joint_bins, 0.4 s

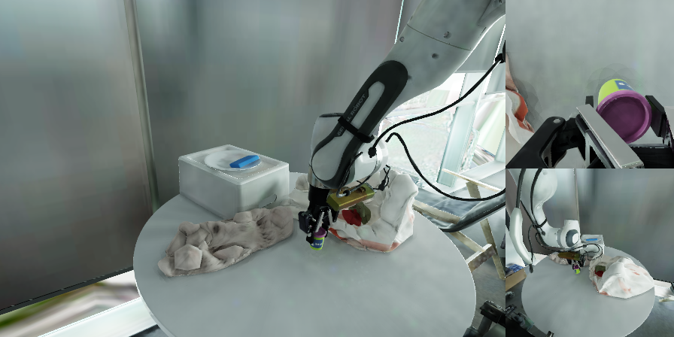R joints -2 37 5 -119 -8 157 3, 581 34 66, 2 -1 -100, -11 99 -1, 49. Camera 69 507 529, 83 -43 -36, -45 -89 2

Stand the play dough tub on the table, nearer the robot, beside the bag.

128 108 128 93 128 142 129 27
